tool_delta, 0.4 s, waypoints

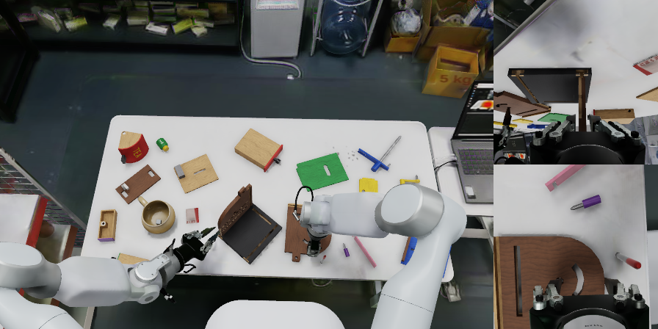R 183 1322 393, -1 100 2, -10 2 -99, 65. L -119 1244 414, 58 50 64, -74 0 67, 20. Camera 1338, -2 89 46, 100 2 0

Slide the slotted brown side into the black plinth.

R500501500500500500515 L500500500500500500499
